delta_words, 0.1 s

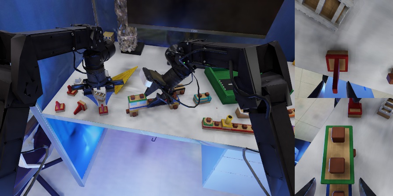R 14 476 466, -68 71 -19, -26 1 97, 54. L -152 480 453, 2 99 -14, 97 1 22, 28. Camera 536, 2 71 71, 100 -3 0

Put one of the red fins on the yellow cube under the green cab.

R left 9 down 6 cw 1 close 1 L right 1 down 9 away 3 tipaway 1 close 1
